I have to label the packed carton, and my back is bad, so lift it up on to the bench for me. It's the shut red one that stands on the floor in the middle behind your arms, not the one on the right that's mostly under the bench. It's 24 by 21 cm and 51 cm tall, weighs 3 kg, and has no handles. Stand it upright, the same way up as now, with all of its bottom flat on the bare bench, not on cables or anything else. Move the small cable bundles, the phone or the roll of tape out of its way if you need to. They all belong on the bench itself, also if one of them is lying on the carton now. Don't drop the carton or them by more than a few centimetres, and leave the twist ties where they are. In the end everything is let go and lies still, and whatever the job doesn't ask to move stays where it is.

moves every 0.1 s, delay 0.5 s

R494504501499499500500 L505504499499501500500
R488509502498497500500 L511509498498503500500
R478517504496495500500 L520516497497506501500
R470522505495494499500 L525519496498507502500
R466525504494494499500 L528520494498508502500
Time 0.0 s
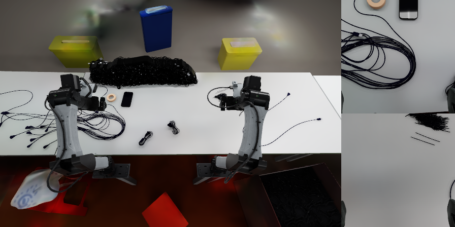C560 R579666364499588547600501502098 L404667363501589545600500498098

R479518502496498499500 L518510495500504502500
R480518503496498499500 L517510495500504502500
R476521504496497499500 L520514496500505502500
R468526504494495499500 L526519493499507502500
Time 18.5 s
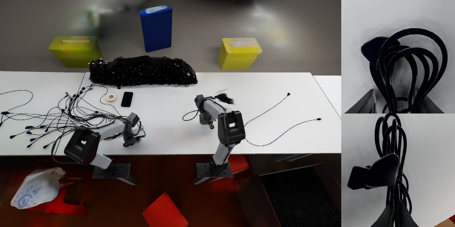C560 R571729365543590495590457496004 L438742339498600496543497410037

R502502501
R503505500 L501492502501500500506
R505509500 L501484502501500500506
R506511498 L502470505502500499511
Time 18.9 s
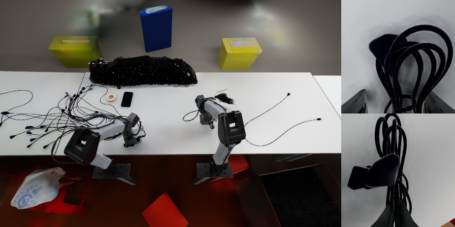C560 R571730366543590497590457497004 L438742339498600496543497410053

R506514496 L506456511505500497509
R508516492497500499500 L509447517507500496500
R508516490496500499500 L509460516507500496500
R509516489495500499500 L507465514507500496500
R510516489495500499500 L505465508505500497500
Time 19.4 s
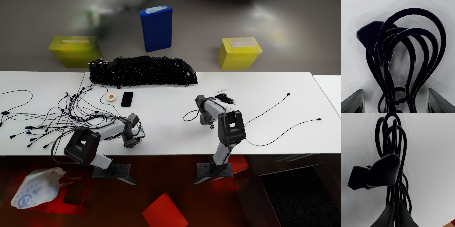C560 R571730367543590498590457496004 L437740336496600491543494410061

R510516489495500499500 L505470509506500497500
R510515489495500499500 L507479512507500496500
R509514490495500499500 L505487509506500497500
R508512490495500499500 L504489508505500497500
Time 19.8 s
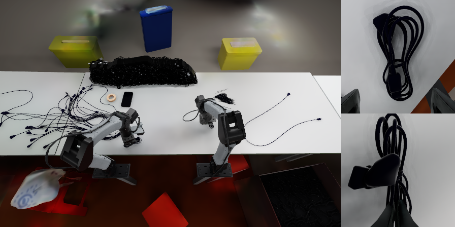C560 R571731368542591500591458495004 L437729337496600492543495410067

R508512490495500498520 L504489508505500497500
R507512489495500498520 L504489508505500497500
R507512489495500499510 L504491507504500498500
R507510491495500499500 L503494504
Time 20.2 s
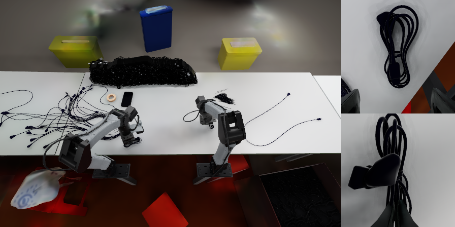C560 R572733368542591501591458495004 L437723337496600493543495410067

R505507495496500499500 L501498501
R502506497
R501504498
R501502499
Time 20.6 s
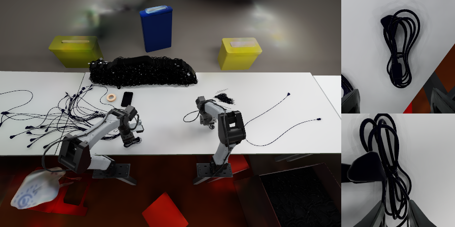C560 R572734367542591500591458495023 L438721339498600495543497410067

hold
hold
R499495500
R496490501
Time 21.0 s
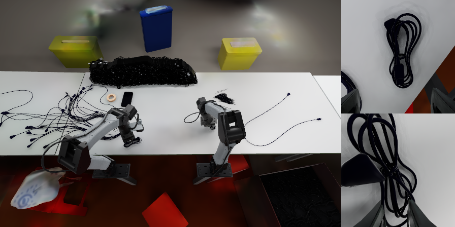C560 R574735366543590497590457496023 L438721339498600497543498410067

R491476504
R487465508503500500500
R486466514507501501500
R486466514509501501500
R488465512508501501500
R488465512508501502500
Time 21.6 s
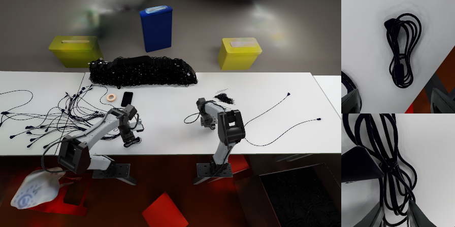C560 R574736364543590495590457497023 L438721339498600497543498410067

R489468512509500502500
R489472510509500502500
R490474509508500502500
R490475509508501502500
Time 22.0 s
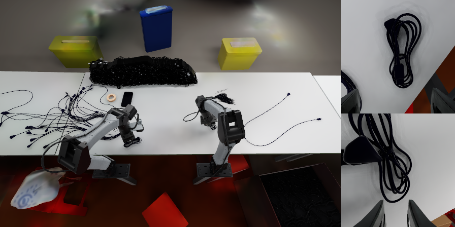C560 R573729363544589490589455500023 L438721339498600497543498410067

R491476508508501502500
R491476508508501502500
R491476507508501502500
R491478508508500502500
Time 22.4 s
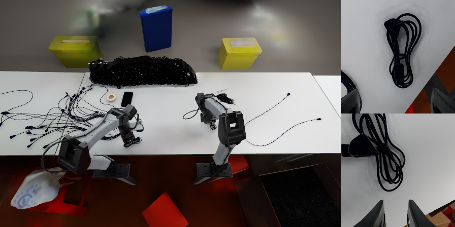C560 R571723364544589491589455499023 L438721339498600497543498410067

R491481508508500502500
R491483507507500502500
R492484507507500502500
R492485507507501502500
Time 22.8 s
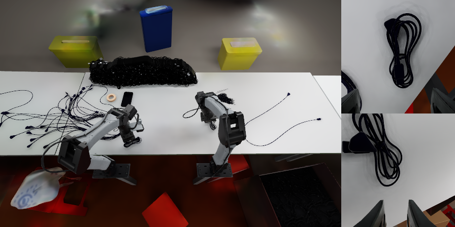C560 R571720364545589491589455499023 L438721339498600497543498410067

R492485507507501502500
R493487506506501501500
R496493503504501501500
R498498501
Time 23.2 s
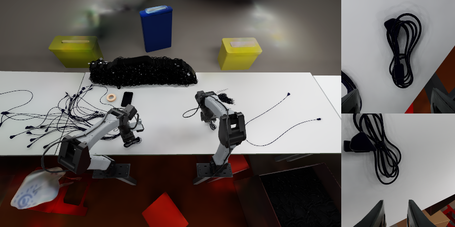C560 R571718364545589492589455499023 L438721339498600497543498410067

hold
hold
hold
R493501495500498501500 L496500499499498501500
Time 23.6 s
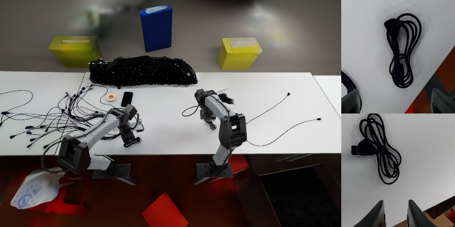C560 R569715366544590496590456496023 L438721339498600497543498410067

R487501490501496501500 L491500498499496503500
R478503480502493502506 L483501496498492506500
R473507471501492503506 L476501496498489508500
R471509467501492504500 L472502494498487509500
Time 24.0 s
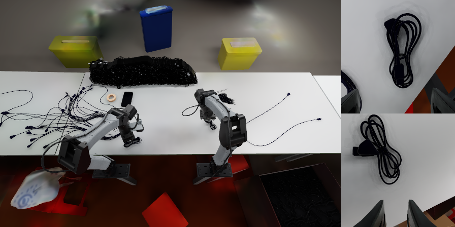C560 R569714366543590497590456495023 L438721339498600497543498410067

R480509476500495503500 L479503495499490507500
R481510474500495503508 L478504493498490508500
R479512471501494503508 L475505489496489509500
R474513464501492503500 L470506487496487510500
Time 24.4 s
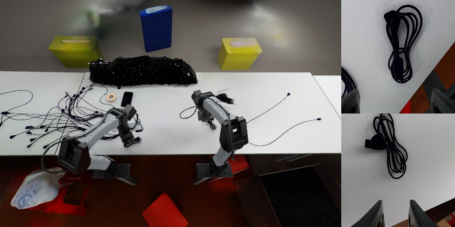C560 R564713363542591502591458500027 L435720338495600495547497412067

R483511474500495502500 L476506488496490508500
R484512473500495503511 L476506487496490509505
R482514470501494503511 L474507485495489510505
R478515463501491504505 L470507483495487511500
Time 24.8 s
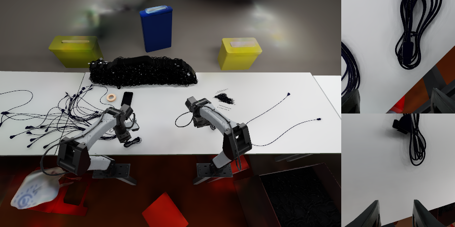C560 R556713356539592508592461505033 L430719338490599494555500416067

R485512473501495503500 L477506485495490509500
R487514473501495503513 L477505485496490509500
R484515470502494503513 L475505484495489510500
R481517463502491503507 L471505482495487511500
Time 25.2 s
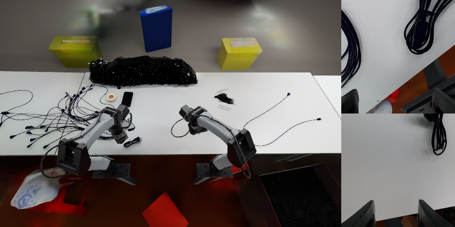C560 R547715346533593516592465515044 L423719336483598490565504424071

R488514473501495502500 L477506485495490509500
R490515473501496502514 L478505484495490509500
R489517470502494503514 L476505482495490510500
R486519464502491504507 L473505480494488511500
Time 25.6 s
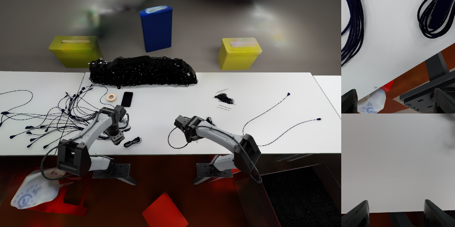C560 R541717338527594522592469522053 L417719334477596487571507430072

R493516475502495502500 L478505484495491509500
R494517475502495502512 L478504483495490510505
R492520472503493503512 L477504481494489510505
R490522466504491504506 L474503478494488511500
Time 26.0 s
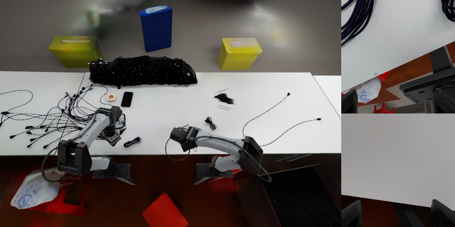C560 R532720327517594528591473533070 L409719331471594481579512440072

R497517478504495501500 L480504482495491509500
R498518480505496501509 L480504482494491510500
R496522478506494503509 L479503480494490510500
R495526472507491503500 L475503478493488511500
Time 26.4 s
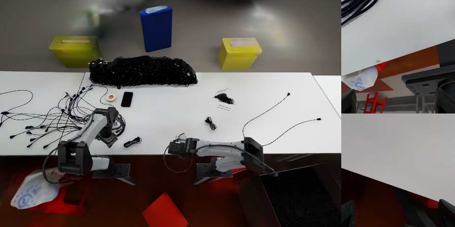C560 R527723319509594532588478541080 L404718328466591476583517447074

R502521485507495500500 L481504481493491509500
R503522486507496500500 L482503481493491509505
R501525482508494502500 L481504478492490510505
R500529475509491503500 L477504476492488511500
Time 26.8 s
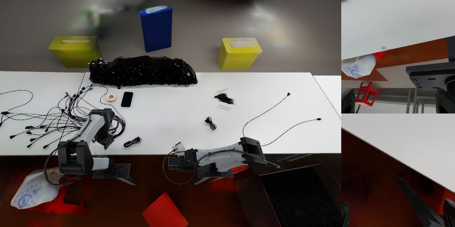C560 R522726308498594534584484551090 L398718325462588471587523456076

R502530476510491504500 L477504475491487512500
R502530478510491505500 L477503475492487512500
R503529480510492506500 L478503475492487512500
R504529481511491506500 L478503475492487512505
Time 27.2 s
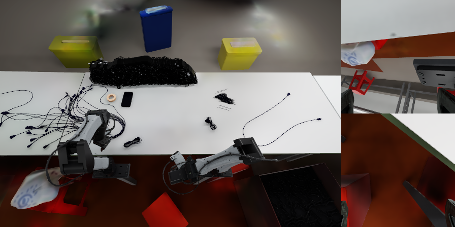C560 R517732296485592535578489561094 L391717321458584464589530467080

R505529481511491507500 L479503475492487512505
R506528484511491507500 L480503476492488512500
R506528485511491508500 L481504476493488512500
R506528485511490510500 L481505475493488512500
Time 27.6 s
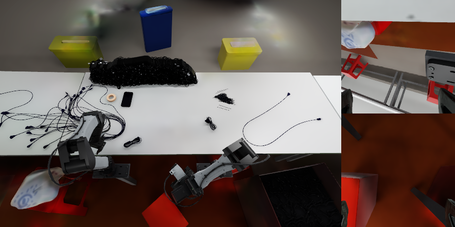C560 R514739284474590535571493571094 L385717316457578456590537477081

R506527488511491509500 L482504476493488512500
R507526490511491510500 L483504475492488512505
R506526488511490511500 L484505474492488512505
R505524487510490512500 L486505475493488511500
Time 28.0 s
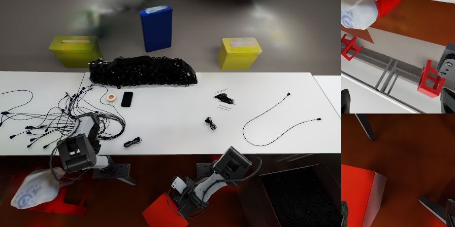C560 R513749270459585533559497580094 L378716309456571445588547490085

R503523485509490513500 L487505474493488512500
R501523481508489514500 L488506473493488512500
R501521483508490513500 L490506473492489511500
R503522485508490514500 L491506473492488511500
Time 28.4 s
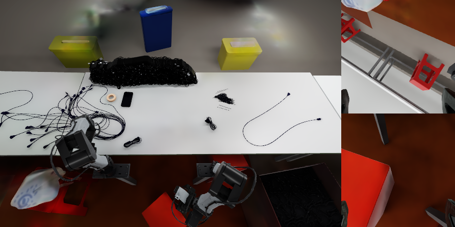C560 R515757260447579530548499587094 L373717304457564436583556501089

R503523483507489515500 L492507472492488512500
R504522486508489514500 L493508473493489511500
R505522488508489515500 L495508472493489511506
R505523486508488516500 L496508470492488511506
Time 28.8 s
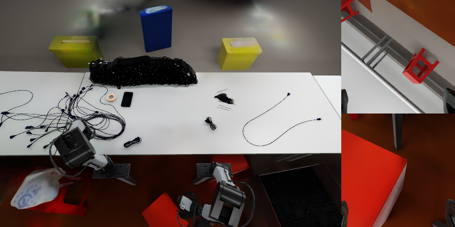C560 R517765251436573525538501593094 L369718298460558429576564510090

R505522489509489515500 L498508472492489509500
R506522491510489515500 L500509471492489510500
R507523489509488516500 L501510471493488511500
R508522491509488516500 L503509472492489510500
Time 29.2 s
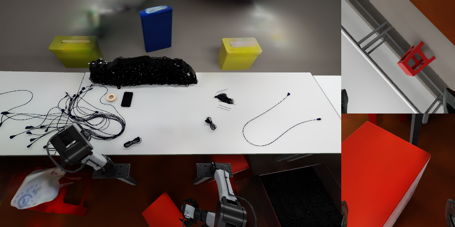C560 R519774240424563516523504597094 L365719290465550421565574519091

R507517499510491514500 L505510469492488511500
R504512504511493513500 L507513465492486513500
R500506508509496510500 L510515462491484514500
R498503512508498507500 L513515462491483514500
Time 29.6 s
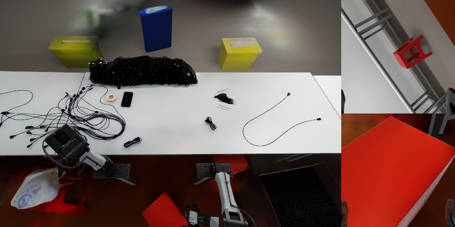C560 R522783230416553506511507599094 L364722283472544415553581524095

R497501515508499506500 L515514463491484515500
R497502515507499505500 L517514464491484515500
R497503515507499505500 L519515465490484514500
R498503516508499504500 L521516466490484514500
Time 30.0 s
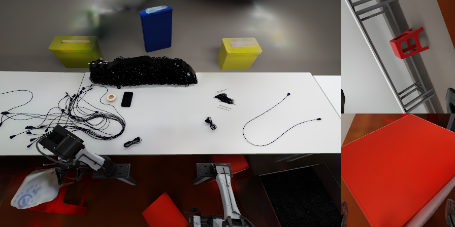C560 R525789225411545498501506600094 L364725276479538410539587528095

R498503515507500503500 L524516467491484515500
R499500510505500502500 L526515468491484515500
R499500506503500501500 L529515470490485513500
R500500504 L530516472490485512500
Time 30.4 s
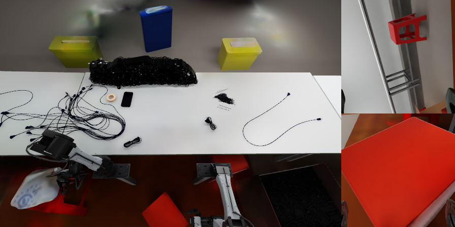C560 R525789224409542497499505600094 L367731263496530405515594529095

R500501504 L532517475490485512500
R500501503 L533517476490485512500
R500501502 L534517478490485512500
L535516480490484512500
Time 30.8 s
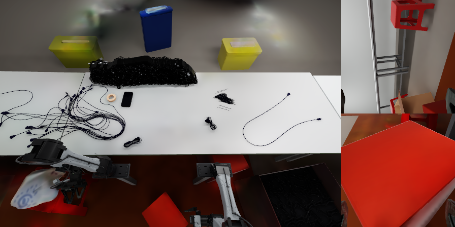C560 R525789226408540498498501600094 L373737253511524404492597524095

L535517483490484511500
L534518484490484513500
L532519485489485514500
L533518486489485512500
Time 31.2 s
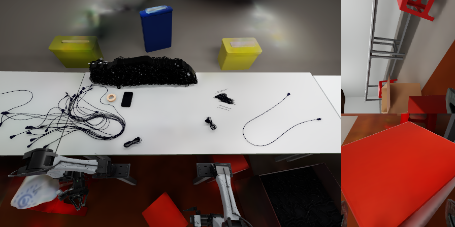C560 R525789227408539498498500600094 L380743245525520405475596514095

L535518489490485510500
L535518490490485510500
L535519492489484509500
L536519493490484508500
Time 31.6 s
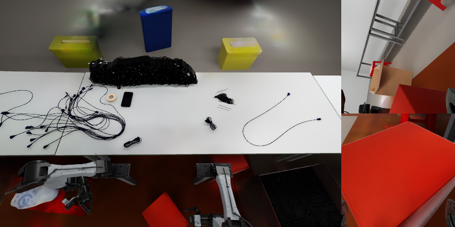C560 R525789227408539498498500600094 L391750238543518411456590497095

L536520495488484510500
L537518496489484508500
L538519498489484507500
L537519499489484507500
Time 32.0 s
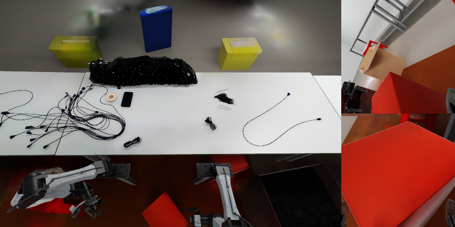C560 R525789227408539498498500600094 L400757234557517419444580478095

L537518501489484506500
L537518502489484505500
L537519503488484506500
L538519504488484505500
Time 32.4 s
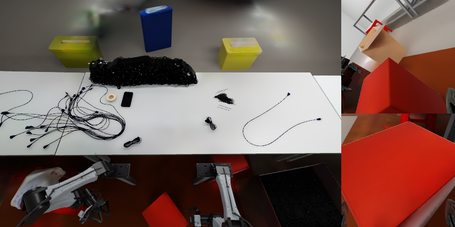C560 R525789227408539498498500600094 L410765231570517430440567456095

L538519506490484504500
L538520507491484504500
L535518509491485503500
L532517511494487502500
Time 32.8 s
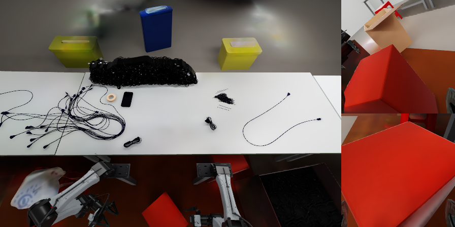C560 R525789227408539498498500600094 L420772228580518443443552436095

L527515511495489502500
L519510512499493500500
L516509513500494500500
L515509513499495501500
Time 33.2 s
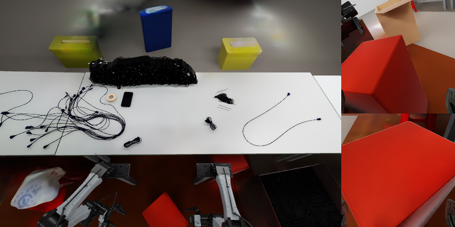C560 R525789227408540498498500600094 L430779226588519456453533418095

L516510513499494501500
L516510515501495500500
L514510514501495500500
L514510515501495500500
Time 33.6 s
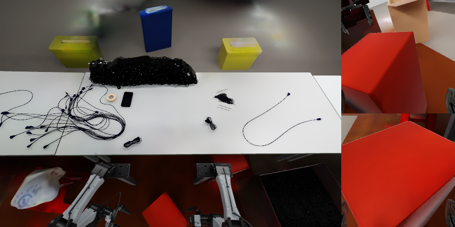C560 R525789227408540498498500600094 L436782226592519465461524411095

L514510514501495501500
L512509515502496500500
L510508515503498500500
L507506514503499499500
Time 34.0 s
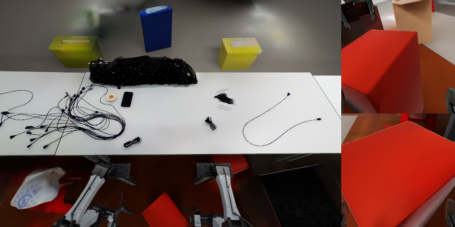C560 R525789227408540498498500600094 L439784225593519469465518408095

L506505516505499499500
L506505516507499498500
L506505516506499498500
L505504512504499499500
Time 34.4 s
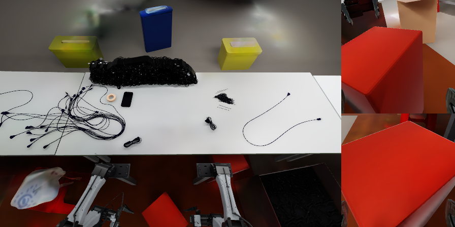C560 R525789227408540498498500600094 L442785225594520472469514406095

L504502508
L502500505
L501500505
L501500504
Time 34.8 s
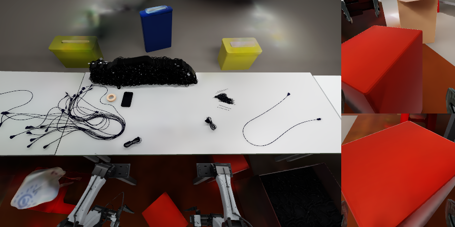C560 R525789227408540498498500600094 L442786226594520472469513406095

L501500502
hold
hold
hold
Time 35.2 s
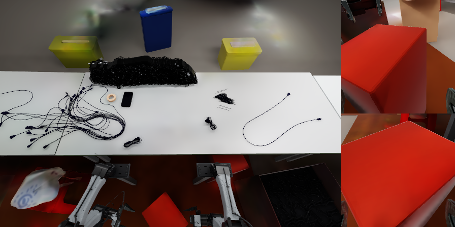C560 R525789227408540498498500600094 L443787228594520474470516406095

hold
L502501500499499500500
L505503500497498501500
L506504499497497501500
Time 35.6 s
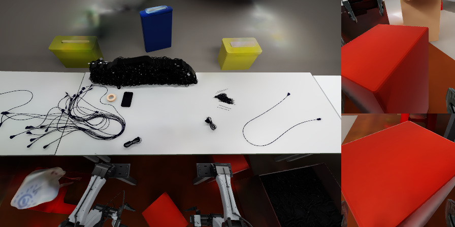C560 R525789227408540498498500600094 L443787229594520474471517406095

L504503499
L501501498
L499501496
L499501496
L499501496
L499501496
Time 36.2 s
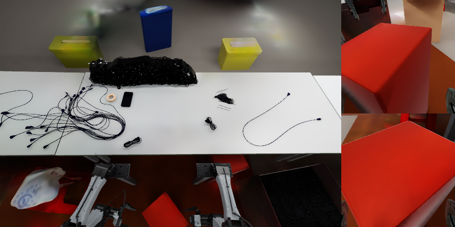C560 R525789227408540498498500600094 L445788229595520476473514405095

L499501497
L500501498
hold
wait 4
L499498495
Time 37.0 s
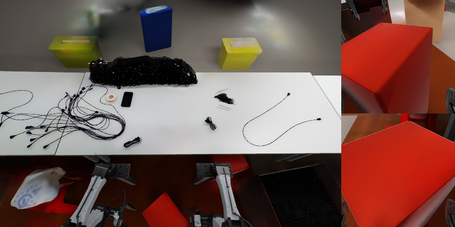C560 R525789227408540498498500600094 L445788229595520476473514405095

L499495488498499501500
L499493484498498501500
L499493486498498502500
L498491487495499502500
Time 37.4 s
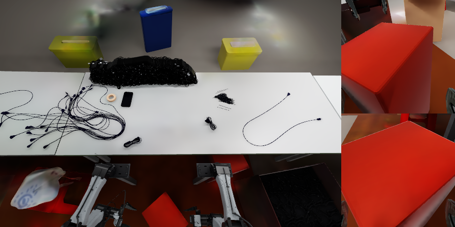C560 R525789227408540498498500600094 L445788229595520476473515405095

L497491488493500502500
L498492490494500501500
L498492490495500501500
L498492491496500501500
L498493492497500501500
